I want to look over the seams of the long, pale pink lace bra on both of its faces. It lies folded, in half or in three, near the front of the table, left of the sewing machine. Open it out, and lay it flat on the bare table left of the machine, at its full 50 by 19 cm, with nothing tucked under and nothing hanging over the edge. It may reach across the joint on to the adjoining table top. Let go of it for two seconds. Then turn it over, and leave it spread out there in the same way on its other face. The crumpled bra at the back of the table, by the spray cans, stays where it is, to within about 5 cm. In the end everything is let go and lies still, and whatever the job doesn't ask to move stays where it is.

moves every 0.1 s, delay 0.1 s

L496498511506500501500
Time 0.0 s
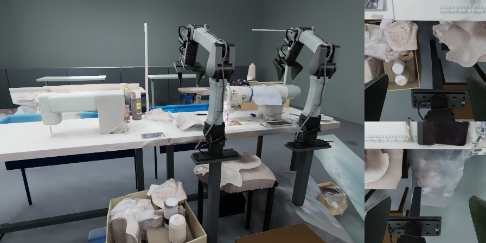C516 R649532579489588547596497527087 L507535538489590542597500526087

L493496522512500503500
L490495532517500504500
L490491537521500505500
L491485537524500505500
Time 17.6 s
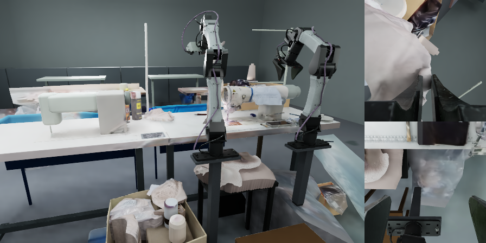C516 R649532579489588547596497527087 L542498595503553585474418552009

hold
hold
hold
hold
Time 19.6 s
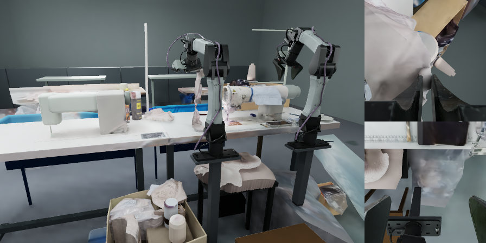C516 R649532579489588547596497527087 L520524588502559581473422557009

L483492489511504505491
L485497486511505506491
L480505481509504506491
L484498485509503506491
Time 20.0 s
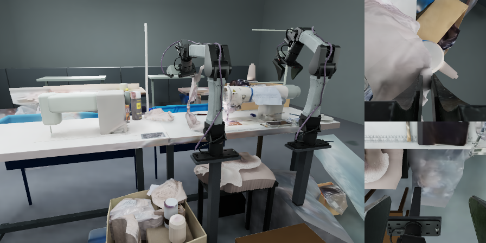C516 R649532579489588547596497527087 L513531584502557582475421556009

L485497487510504506491
L484499486510505506491
L478505482509504506491
L484498487509503506491
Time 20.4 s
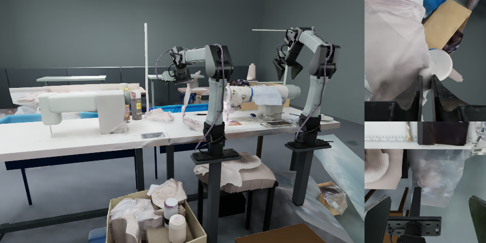C516 R649532579489588547596497527087 L506539579502556583476420555009

L486499489509504506491
L485500488510505506491
L478506485510505506491
L483501489509504506491
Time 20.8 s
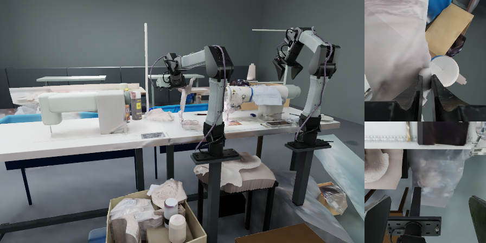C516 R649532579489588547596497527087 L499546575502555584477419554009

L483502493509505505491
L481507495509506503491
L474516493508505501491
L479516496506504500491
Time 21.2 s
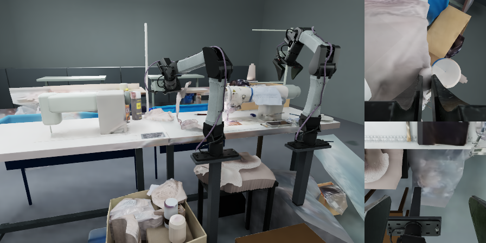C516 R649532579489588547596497527087 L492550571502551586479416550009

L482518497505505500491
L481517497506506500491
L473522494506505500491
L479519495505504500491
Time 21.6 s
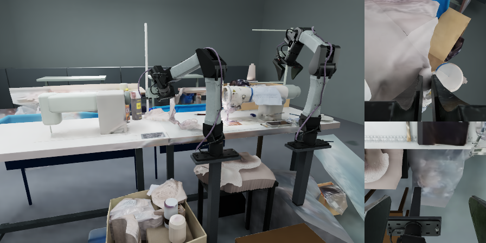C516 R649532579489588547596497527087 L484558569504549587478415548009

L481520495505504499491
L481518495506505500491
L474523493507505499491
L479518494505504499491
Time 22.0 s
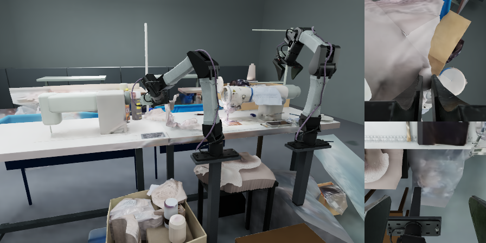C516 R649532579489588547596497527087 L477567567506547588476415547009

L480517495506505500491
L478514497507506501491
L471518495507505501491
L475512497506504501491
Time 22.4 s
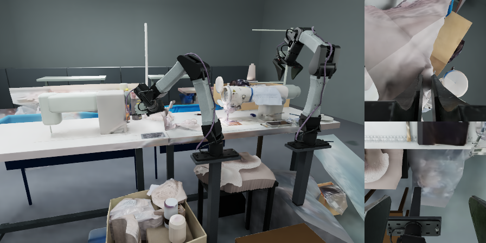C516 R649532579489588547596497527087 L470576564510545589474415546009

L476516495506504499491
L477521494506506495491
L472523493507507494491
L477514493507506495491
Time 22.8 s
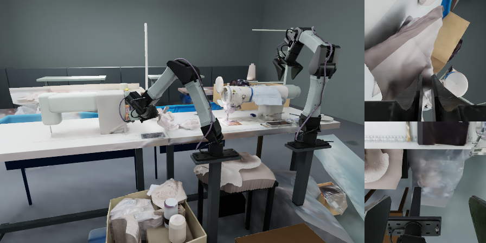C516 R649532579489588547596497527087 L461584563512541590473414543009

L483508493507506495491
L488503495508506494491
L487503495508506494491
L489505494506505493491
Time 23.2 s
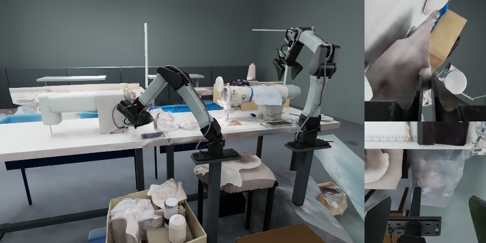C516 R649532579489588547596497527087 L454590561516536592472412539009

L492503494505505493491
L494501495505504493491
L496500496505504493491
L496500495504503493491
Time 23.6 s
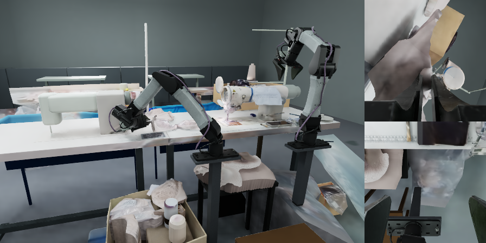C516 R649532579489588547596497527087 L450593560520533592471412537009

L495501495504503494491
L495501495504503494491
L496499496504503494491
L499498497503502494491
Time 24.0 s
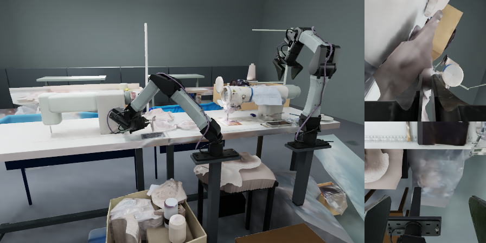C516 R649532579489588547596497527087 L448594559522530593470412536009

L501496497502502495491
L501496497502501495491
L501496498502501495491
L500496498502501495491
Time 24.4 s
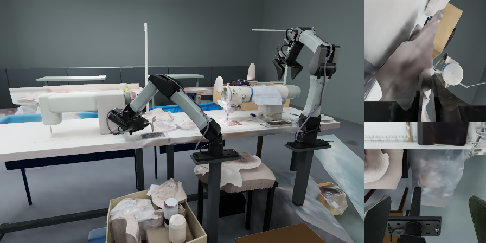C516 R649532579489588547596497527087 L448595559523530593470412536009

L500497498502501496491
L500498498501501497491
hold
hold
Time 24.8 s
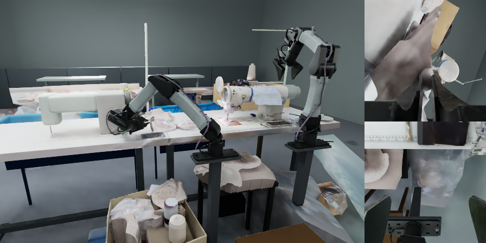C516 R649532579489588547596497527087 L448594559525527593467412535009

hold
hold
hold
hold
